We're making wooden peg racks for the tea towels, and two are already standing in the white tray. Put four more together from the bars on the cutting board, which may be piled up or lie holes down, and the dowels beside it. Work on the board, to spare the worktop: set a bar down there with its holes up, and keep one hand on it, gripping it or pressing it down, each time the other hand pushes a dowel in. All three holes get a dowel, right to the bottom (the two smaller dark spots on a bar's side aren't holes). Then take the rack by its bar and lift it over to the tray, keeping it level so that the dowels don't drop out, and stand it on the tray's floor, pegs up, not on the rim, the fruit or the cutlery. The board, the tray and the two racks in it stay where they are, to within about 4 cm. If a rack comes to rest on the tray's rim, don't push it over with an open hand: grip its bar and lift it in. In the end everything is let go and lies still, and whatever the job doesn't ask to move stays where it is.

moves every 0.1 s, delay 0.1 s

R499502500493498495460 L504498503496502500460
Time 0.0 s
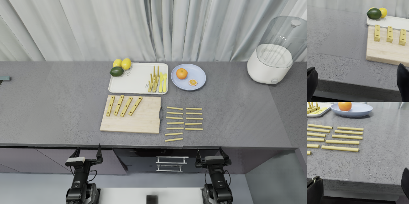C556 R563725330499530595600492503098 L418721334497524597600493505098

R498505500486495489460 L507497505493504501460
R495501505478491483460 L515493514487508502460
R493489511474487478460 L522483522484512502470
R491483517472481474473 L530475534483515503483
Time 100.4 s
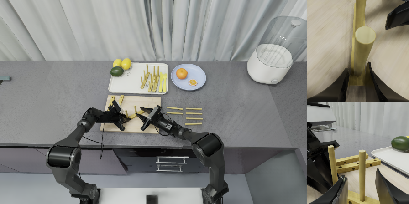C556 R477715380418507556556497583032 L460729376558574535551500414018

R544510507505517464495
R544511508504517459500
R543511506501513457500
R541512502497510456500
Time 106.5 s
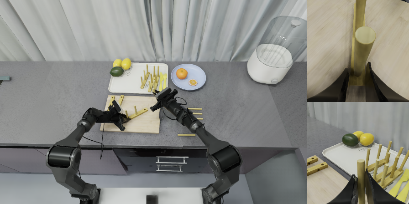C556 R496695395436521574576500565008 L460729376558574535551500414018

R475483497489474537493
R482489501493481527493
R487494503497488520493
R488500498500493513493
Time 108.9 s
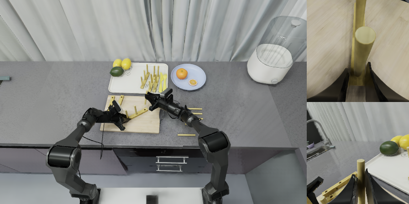C556 R487701396417503556554533578008 L460729376558574535551500414018

R500513494502501502493
R500521493
R499528495
R500528498
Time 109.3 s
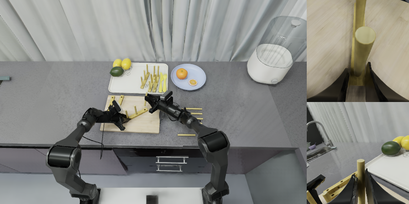C556 R486704394417500556553532578008 L460729376558574535551500414018

R500525499
R501520499
R501516500
R501514500
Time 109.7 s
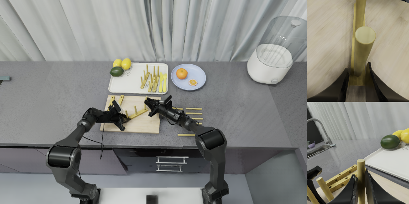C556 R486710393417501556553533578008 L460729376558574535551500414018

R501513500
R501511499
R501509499
R501507499
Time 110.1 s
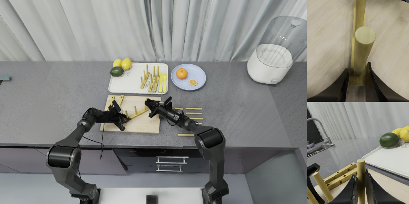C556 R486713393417501556553533578008 L460729376558574535551500414018

R501507499
R501507499
R501507499
R501506499
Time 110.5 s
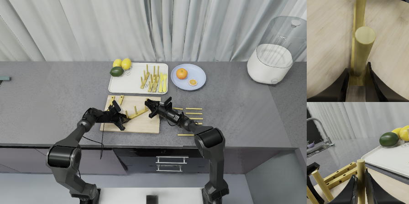C556 R486713393417500556553533578008 L460729376558574535551500414018

R500505499
R500505500
R501505500
R501505501
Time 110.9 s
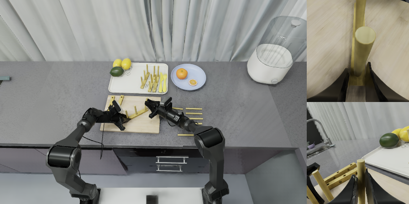C556 R486713393417499556553533578008 L460729376558574535551500414018

R501505501
R502504502
R503504504
R504505506
R505504507
R505504508
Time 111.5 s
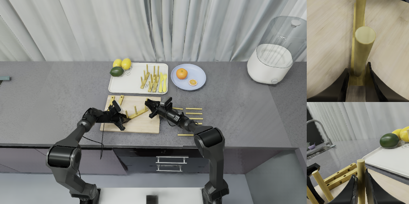C556 R486713393417499556553533578008 L460729376558574535551500414018

R505504507
R504504505500500497493
R503503504501501497493
R502504504503501496493
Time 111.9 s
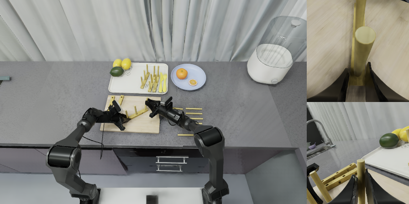C556 R486714394417499556552533579008 L460729376558574535551500414018

R501504503504501495493
R500503502506501494493
R500503501506501494493
R500503500506501493493
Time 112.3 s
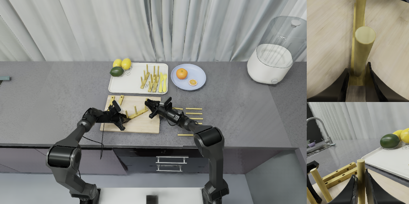C556 R486714394417499555553529580008 L460729376558574535551500414018

R499503500507501493493
R499503499508501492493
R498503498508501492493
R498504497508501492493
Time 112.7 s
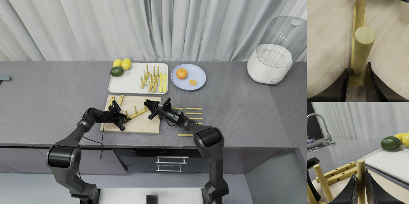C556 R485714393416499555553520582008 L460729376558574535551500414018

R497505496508501492493
R497505496508502493493
R498505496507502493493
R498505496507501493493
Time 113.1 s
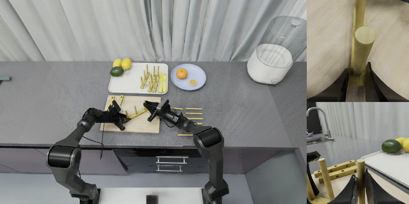C556 R484714391416499555554507584008 L460729376558574535551500414018

R498505496506501493493
R499503497504501495493
R500502499501501497493
R500502500
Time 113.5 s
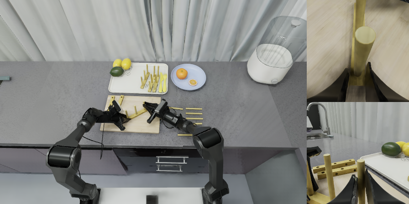C556 R483714390416499554555499584008 L460729376558574535551500414018

R500503500
R500502500
R500502500
R500503500
R500503500
R500502500
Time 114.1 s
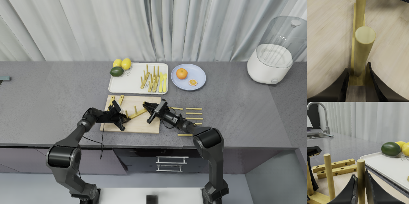C556 R483714390416499555555499584008 L460729376558574535551500414018

R500502500
R501502500
R501502500
R501502500
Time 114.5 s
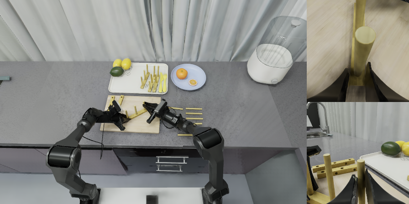C556 R483714390416500555555499584008 L460729376558574535551501414018

R501502500
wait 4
R500501500500500500527
R500500500500500500527
R500498499501499500519
R499490498503498502500
R503485494503498502500
